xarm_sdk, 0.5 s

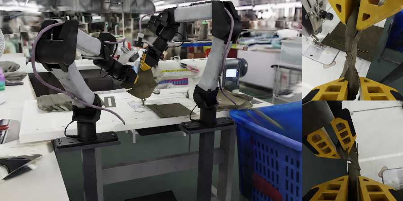R 203 -40 221, 5 61 -79, 99 -10 -1, 9. L 186 11 175, 33 -77 -54, -92 -39 -1, 9. Camera -964 352 418, 91 -33 -27, -34 -94 0
right.set_servo_cartesian([202.9, -40.2, 220.7, -178.9, -37.4, 83.6])
right.set_gripper_position(79)
left.set_servo_cartesian([185.9, 10.5, 174.8, -178.8, -57.4, -68.3])
left.set_gripper_position(78)

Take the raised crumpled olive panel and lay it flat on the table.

right.set_servo_cartesian([197.2, -40.7, 217.2, -172.6, -60.2, 79.4])
right.set_gripper_position(0)
left.set_servo_cartesian([188.6, 21.9, 193.4, -165.5, -36.3, -80.0])
left.set_gripper_position(0)
